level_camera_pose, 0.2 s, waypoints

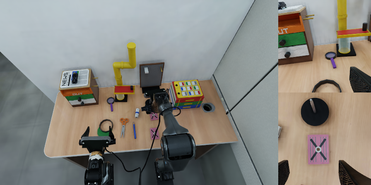R 74 816 422, -5 96 27, 99 1 15, 67. L -214 756 285, -9 24 97, 99 12 6, 99. Camera 916, -2 83 55, 100 2 0
R519704355495596527599501515067 L447689321491524597599512506099

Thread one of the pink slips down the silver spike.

R518707357496598521599500517067
